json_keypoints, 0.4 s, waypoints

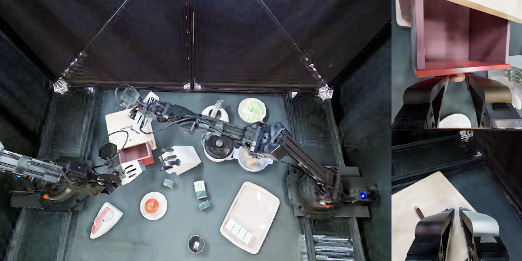R 247 225 125, 27 74 -62, 94 -33 1, 6. L 57 186 56, 46 -31 -83, 28 -84 47, 20. Camera -140 -26 922, 38 1 -93, 3 -100 0
{"right": {"points": [214.9, 136.4, 199.0, 234.8, 229.6, 124.9, 258.9, 221.1, 125.1]}, "left": {"points": [1.0, 222.9, 156.1, 62.3, 169.2, 65.7, 50.8, 203.0, 46.8]}}

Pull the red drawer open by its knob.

{"right": {"points": [214.8, 134.7, 184.1, 233.8, 225.1, 106.5, 257.3, 216.9, 106.7]}, "left": {"points": [-15.1, 218.1, 155.8, 43.7, 169.8, 62.0, 36.0, 192.6, 49.4]}}
